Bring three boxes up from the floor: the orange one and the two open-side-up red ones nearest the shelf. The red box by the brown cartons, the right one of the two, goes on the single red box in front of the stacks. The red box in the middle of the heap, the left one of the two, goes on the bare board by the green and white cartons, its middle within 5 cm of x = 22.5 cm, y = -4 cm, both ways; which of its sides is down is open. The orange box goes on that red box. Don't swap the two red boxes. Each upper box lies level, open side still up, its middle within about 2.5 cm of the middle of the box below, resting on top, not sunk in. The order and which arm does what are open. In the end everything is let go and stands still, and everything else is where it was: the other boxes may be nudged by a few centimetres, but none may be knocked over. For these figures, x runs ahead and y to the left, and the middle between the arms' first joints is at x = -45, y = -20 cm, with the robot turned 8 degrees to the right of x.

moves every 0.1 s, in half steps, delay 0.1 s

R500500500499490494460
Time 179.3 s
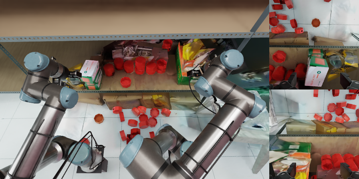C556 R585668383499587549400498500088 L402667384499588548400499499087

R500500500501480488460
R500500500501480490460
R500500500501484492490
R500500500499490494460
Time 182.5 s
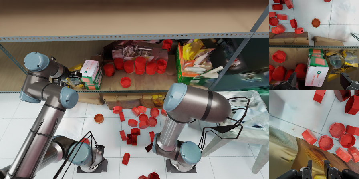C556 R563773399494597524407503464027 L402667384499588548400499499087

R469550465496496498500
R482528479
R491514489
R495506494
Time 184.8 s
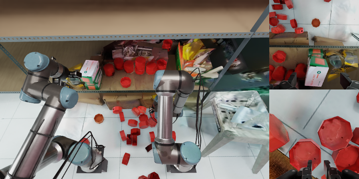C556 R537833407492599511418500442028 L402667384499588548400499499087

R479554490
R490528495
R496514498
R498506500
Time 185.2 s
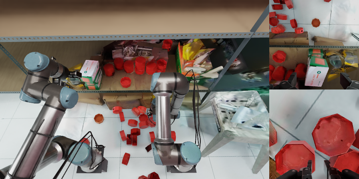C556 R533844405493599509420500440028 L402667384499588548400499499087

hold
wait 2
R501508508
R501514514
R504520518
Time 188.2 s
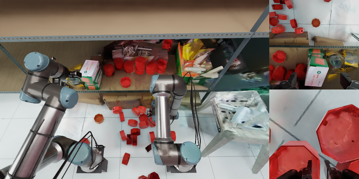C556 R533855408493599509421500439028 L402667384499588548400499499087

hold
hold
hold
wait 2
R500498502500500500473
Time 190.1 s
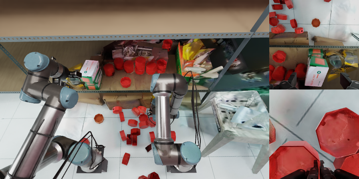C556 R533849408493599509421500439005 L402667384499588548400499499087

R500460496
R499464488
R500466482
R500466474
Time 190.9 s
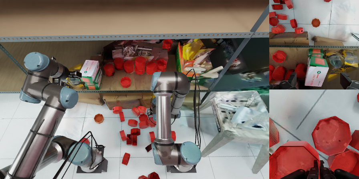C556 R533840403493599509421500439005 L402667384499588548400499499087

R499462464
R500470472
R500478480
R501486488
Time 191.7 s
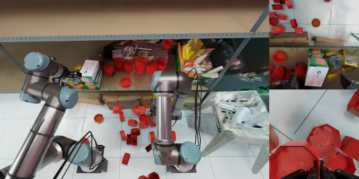C556 R533834398493599509421500439005 L402667384499588548400499499087

R500502504
R500502504
R500502504
hold
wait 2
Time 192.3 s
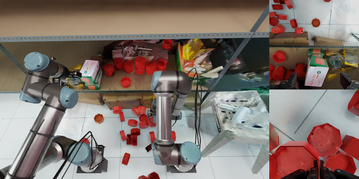C556 R533834399493599510421500439005 L402667384499588548400499499087

R500502496
R500502496
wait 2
R498494498
R490474501
R478444500500498500496
R462406501502496500496
R447370495502492500496
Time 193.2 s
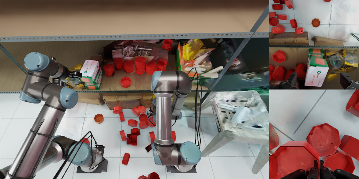C556 R532832398493599509421500439005 L402667384499588548400499499087

R432338484502492500496
R423314467502490500496
R415294445502490500496
R413284423502488500496
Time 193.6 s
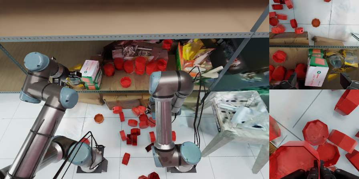C556 R526818398492599509423500437005 L402667384499588548400499499087

R415282399502488500496
R421288378502488500496
R430302362502488500496
R441320351502488500496
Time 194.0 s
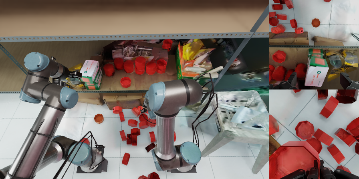C556 R515789386492599510426500433005 L402667384499588548400499499087

R453344348502488500496
R465368350502490500496
R476392364500492500496
R484418385500492500496
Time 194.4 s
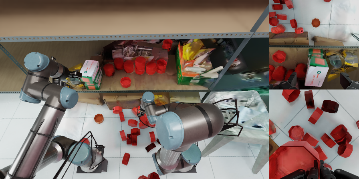C556 R508769369492599510429501429005 L402667384499588548400499499087

R491442414
R495464444
R497480468
R498490482
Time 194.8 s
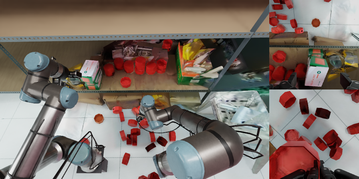C556 R507761358491599509431501427005 L402667384499588548400499499087

R499494492
R500498496
hold
hold
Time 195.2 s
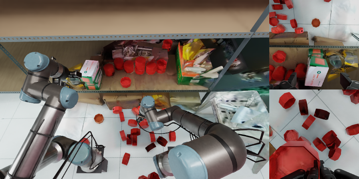C556 R507760356491599509431501427005 L402667384499588548400499499087

hold
R496496504
R488488523
R477478554
R460468590500498500496
R443458625500496500496
R428450659500494500496
R414448686500492500496
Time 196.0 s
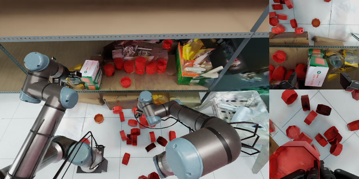C556 R504757363491599509432501427005 L402667384499588548400499499087

R402448707500490500496
R393452720498490500496
R385460727498490500496
R381468727498490500496
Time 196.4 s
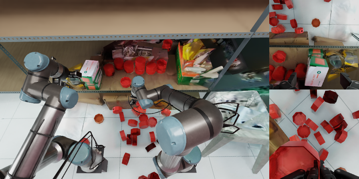C556 R491750389491599509435501424005 L402667384499588548400499499087

R383478719498490500496
R386488707498490500496
R394496688498490500496
R404504665498492500496
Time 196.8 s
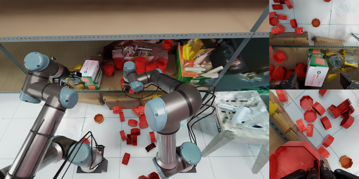C556 R478747416491599508438500422005 L402667384499588548400499499087

R416508640500492500496
R431510612
R451510581
R468508551
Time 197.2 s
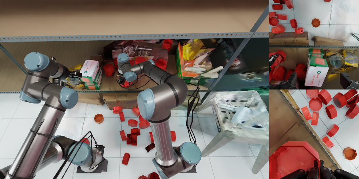C556 R467748434491599507440500420005 L402667384499588548400499499087

R483504530
R489502515
R495502506
R496502502
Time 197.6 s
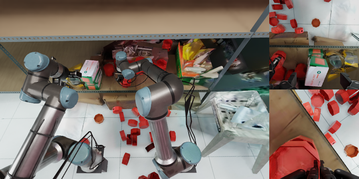C556 R464748438490599507441500420005 L402667384499588548400499499087

R498502502
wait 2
R500502500
R500506500
R502508500
R502510500
R502512498
R502512498
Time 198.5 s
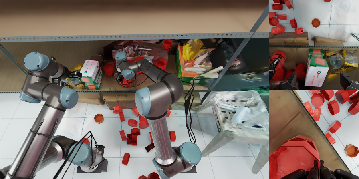C556 R464749439490599507441500419005 L402667384499588548400499499087

R502512498
R502510500
R502510500
R502510500
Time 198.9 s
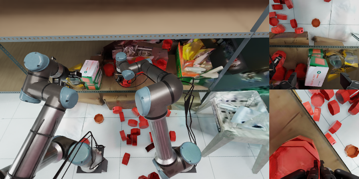C556 R464750438490599507441500419005 L402667384499588548400499499087

R502510500
R502510500
R504510500
R504510500
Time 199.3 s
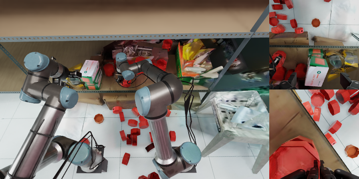C556 R464751438490599507441500419005 L402667384499588548400499499087

R504510500
R502508500
R502506500
R502504500
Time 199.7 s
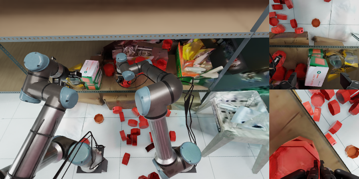C556 R465752438490599507441500419005 L402667384499588548400499499087

hold
hold
R500502500498500500523
R500500500498500500523
R500500500498500500523
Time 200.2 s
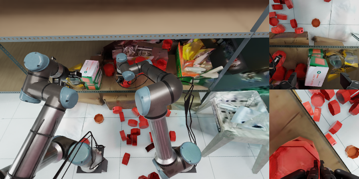C556 R465752438490599507441500419005 L402667384499588548400499499087

R500498500500500500523
R498486500500500500513
R498474500
R498462500
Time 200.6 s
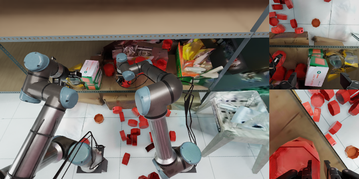C556 R465753438491599507441500419028 L402667384499588548400499499087

R498452500
R498446500
R498444500
R498448500
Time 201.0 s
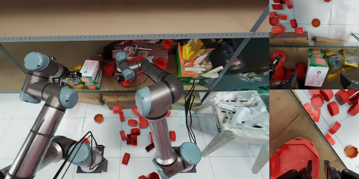C556 R465748438491599506441500419027 L402667384499588548400499499087

R498460500
R498472500
R498480500
R498486500
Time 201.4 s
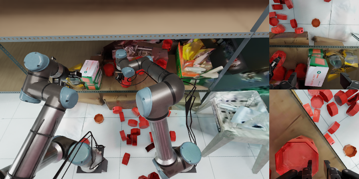C556 R465744438491599506441500419027 L402667384499588548400499499087

R498490500
R498494500
R498496500
hold
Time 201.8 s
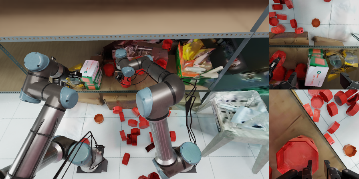C556 R465743438491599507441500419027 L402667384499588548400499499087

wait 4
R505500494500502500500
R514502473500506500500
R527502439498514500500
R544506402498522498500
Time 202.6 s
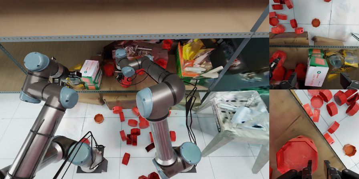C556 R465742438490599507440500420027 L402667384499588548400499499087

R560510364496532498500
R576516331496538498500
R587524306496542498500
R594532291496544498500
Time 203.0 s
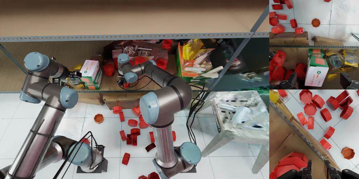C556 R472743423492599507431499428027 L402667384499588548400499499087

R596538289496542498500
R591540301496540498500
R579538326498534498500
R561532366498526500500
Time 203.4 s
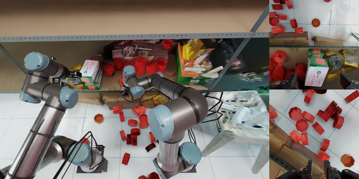C556 R483747398494600506419499441027 L402667384499588548400499499087

R541524412500518500500
R524516448500510500500
R512510473
R507506485
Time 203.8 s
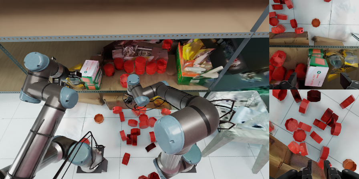C556 R488749386494600507415498448027 L402667384499588548400499499087

R503504494
R502502496
hold
hold
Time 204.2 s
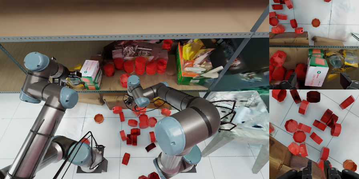C556 R489750385494600507414499449027 L402667384499588548400499499087

R502512504
R508536521498504500500
R516576545498506498500
R528626572496512498500
R542674591496516496500
R561720603496520496500
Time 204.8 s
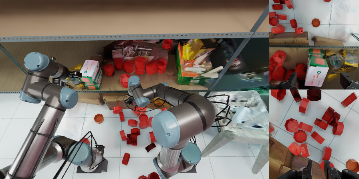C556 R490755388495600506413499450027 L402667384499588548400499499087

R553682582496516496500
R567710574496518496500
R582734563494520497500
R568692546496516496500
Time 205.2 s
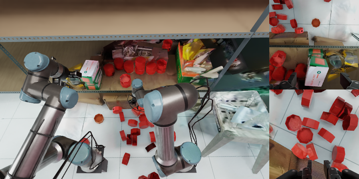C556 R497781400497600505410499457027 L402667384499588548400499499087

R583720535496520496500
R594734518494520497500
R577688509496516498500
R584702493496518498500
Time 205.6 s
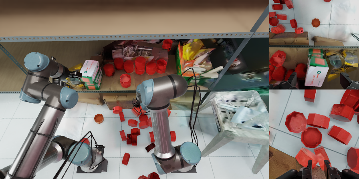C556 R506807405498600503406500465027 L402667384499588548400499499087

R584698479496518498500
R585696466496518498500
R579678461496516498500
R563638464496512498500
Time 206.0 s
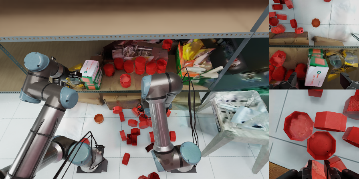C556 R516830404499600501404500472027 L402667384499588548400499499087

R542592472496508498500
R525554482
R513530489
R507516493
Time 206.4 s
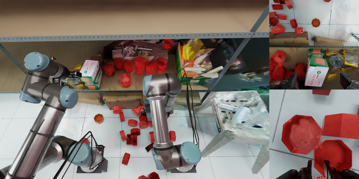C556 R522843401500600500403500475027 L402667384499588548400499499087

R504510496
R504506498
R502504498
R502504498
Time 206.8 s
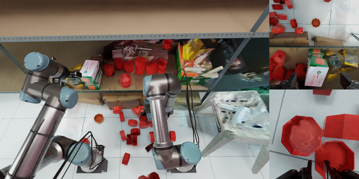C556 R522844400500600500403500476027 L402667384499588548400499499087

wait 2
R502510504
R501516506500496500500
R501522510
R501524510500494500500
R501520508
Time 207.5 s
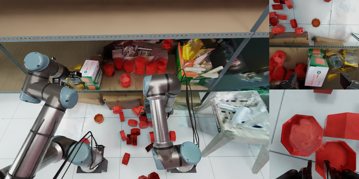C556 R522846400500600500403500475027 L402667384499588548400499499087

R501520506
R500520504
R500520502
R500520500
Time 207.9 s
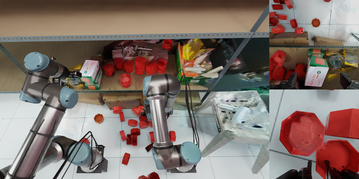C556 R522848401500600500404500473027 L402667384499588548400499499087

R500518500
R500518500
R500516500
R500514500
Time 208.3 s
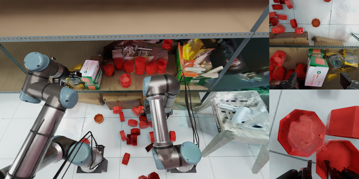C556 R522851401500600500404500473027 L402667384499588548400499499087

R500514500
R500512498
R500512498
R500510498
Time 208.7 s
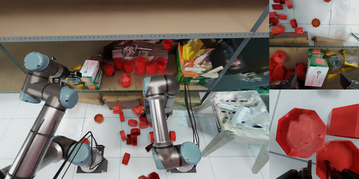C556 R522852401500600500404500473027 L402667384499588548400499499087

R500510500
R500510500
R500508500
R502508500
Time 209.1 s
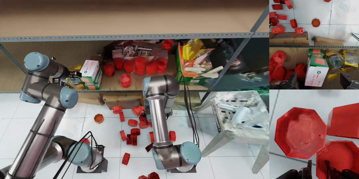C556 R522853401500600500404500473027 L402667384499588548400499499087

R502508500
R500510498
R500510500
R500510500
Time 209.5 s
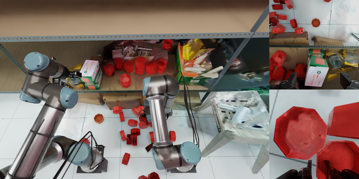C556 R523854401500600500404500473027 L402667384499588548400499499087

R500508500
R500504500
R500502498
hold
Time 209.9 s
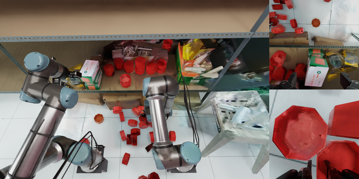C556 R523855402500600500404500473027 L402667384499588548400499499087

hold
R500502498500500500473
R500500498500500500473
R500500498500500500473
hold
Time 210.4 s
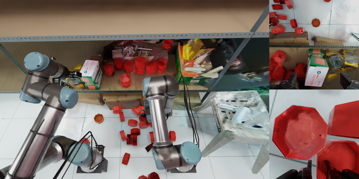C556 R522855402500600500404500473021 L402667384499588548400499499087

R500500498500500500485
R500500498500500500495
R500488500500500500495
R500476500500500500495
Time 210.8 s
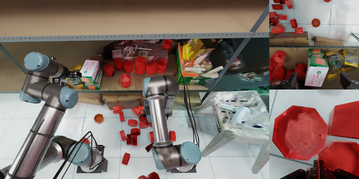C556 R523855401500600500404500473005 L402667384499588548400499499087

R500464500
R500454502
R500450502
R500448502
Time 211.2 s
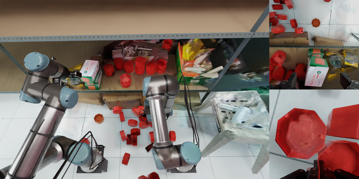C556 R523853401500600500404500473005 L402667384499588548400499499087

R500448502
R500448500
R500460500
R500460500
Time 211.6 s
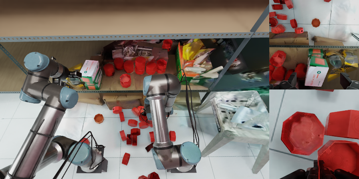C556 R523846401500600500404500473005 L402667384499588548400499499087

R500458500
R500454502
R500450502
R500450502
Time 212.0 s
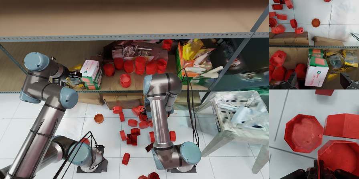C556 R523841401500600500404500473005 L402667384499588548400499499087

R500448502
R500448502
R500448500
R500458500
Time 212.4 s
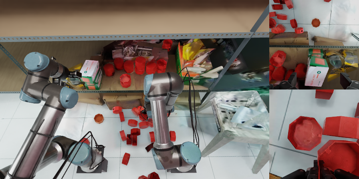C556 R523835401500600500404500473005 L402667384499588548400499499087

R500470500
R500480500
R500488502
R500494502
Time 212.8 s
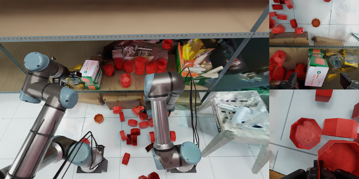C556 R523831401500600500404500473005 L402667384499588548400499499087

R500496502
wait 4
R492490505
R473470512
R442438523500498500495
R402398533498496500495
